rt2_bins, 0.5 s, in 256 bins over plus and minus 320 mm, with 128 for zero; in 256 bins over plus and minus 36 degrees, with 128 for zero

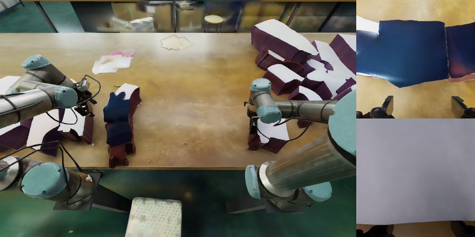R 337 -425 48, -8 -24 -97, -96 29 1, 86. L 375 460 152, 5 -25 -97, -98 -21 0, 87. Camera -123 -1 763, 59 1 -81, 1 -100 0

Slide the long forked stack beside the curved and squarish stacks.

0 120 112 128 127 126 131 6 128 128 128 128 128 128 0
